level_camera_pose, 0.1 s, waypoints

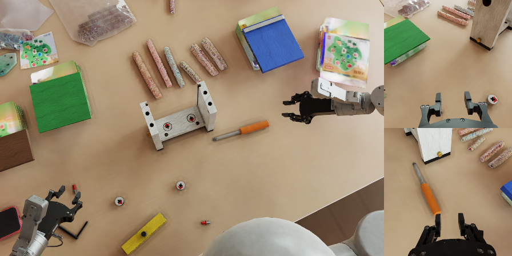R 279 1033 363, -81 58 13, 12 -5 99, 28. L -322 996 112, 29 53 80, 94 1 -35, 38. Camera 1126, 0 96 28, 100 0 0
R570758341419558513512495599028 L420749278529553580594501465038

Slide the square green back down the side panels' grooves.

R577748343425557534538496592029 L430759270543551574587500450039
